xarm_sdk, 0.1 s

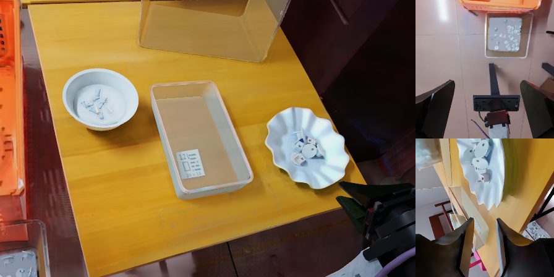R 177 -538 76, 87 -2 -49, -49 -10 -86, 29. L 270 274 310, 47 -1 -88, -1 -100 0, 87. Camera -6 7 704, 43 -40 -81, -30 -91 29
right.set_servo_cartesian([176.8, -537.5, 75.5, -119.8, -5.5, -88.2])
right.set_gripper_position(282)
left.set_servo_cartesian([269.6, 274.2, 309.5, 179.7, -27.9, -0.3])
left.set_gripper_position(850)

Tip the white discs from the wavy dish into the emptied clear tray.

right.set_servo_cartesian([173.8, -536.0, 73.5, -119.0, -0.2, -89.8])
right.set_gripper_position(289)
left.set_servo_cartesian([269.5, 274.1, 309.6, 179.7, -27.9, -0.3])
